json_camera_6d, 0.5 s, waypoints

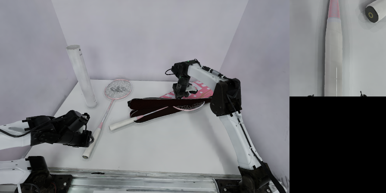R 207 14 869, -3 67 74, -18 -73 65, 2. L -271 202 649, 15 38 91, 98 2 -17, 50. Camera 658, 1 -75 -66
{"right": {"position": [0.207, 0.014, 0.869], "rotation": [-0.982, 0.117, -0.146, -0.184, -0.734, 0.653], "gripper": 0.002}, "left": {"position": [-0.271, 0.202, 0.649], "rotation": [0.083, -0.925, 0.370, 0.985, 0.019, -0.172], "gripper": 0.050}}

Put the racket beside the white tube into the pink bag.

{"right": {"position": [0.207, 0.015, 0.869], "rotation": [-0.982, 0.118, -0.144, -0.184, -0.735, 0.653], "gripper": 0.000}, "left": {"position": [-0.260, 0.220, 0.678], "rotation": [0.058, -0.944, 0.326, 0.979, -0.011, -0.206], "gripper": 0.049}}
